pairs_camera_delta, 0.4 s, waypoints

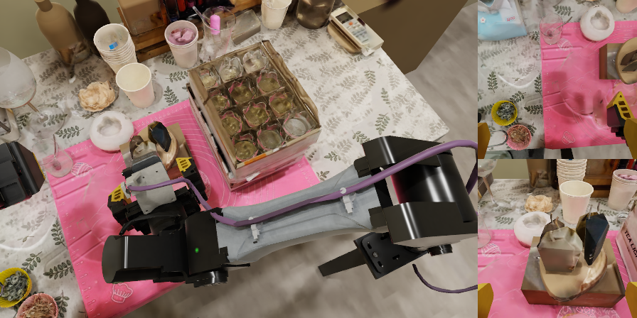R -148 30 589, -41 -63 66, 90 -42 15, 93. L -305 36 412, -17 -1 99, 91 -39 15, 93. Camera 685, 0 -39 -92

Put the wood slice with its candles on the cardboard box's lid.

done
